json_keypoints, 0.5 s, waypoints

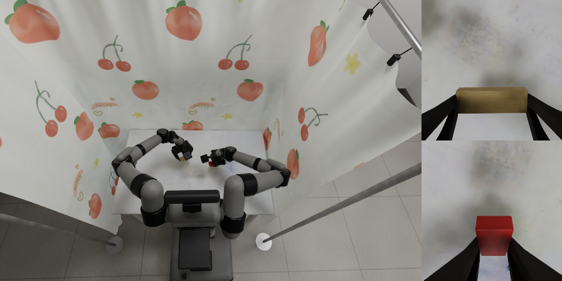R 364 -96 92, -6 25 -97, 96 26 1, 28. L 402 87 118, -26 -15 -95, -50 87 0, 71. Camera -199 -46 1370, 50 -2 -87, -2 -100 1
{"right": {"points": [370.9, -126.5, 208.4, 340.7, -102.7, 92.1, 387.4, -90.0, 92.7]}, "left": {"points": [434.1, 105.3, 232.0, 379.6, 126.7, 117.7, 425.3, 47.5, 117.6]}}

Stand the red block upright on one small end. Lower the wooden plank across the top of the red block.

{"right": {"points": [373.7, -137.5, 194.4, 358.9, -85.0, 86.0, 396.0, -87.9, 85.9]}, "left": {"points": [439.5, 102.1, 230.9, 387.4, 120.3, 117.0, 425.1, 49.3, 116.8]}}
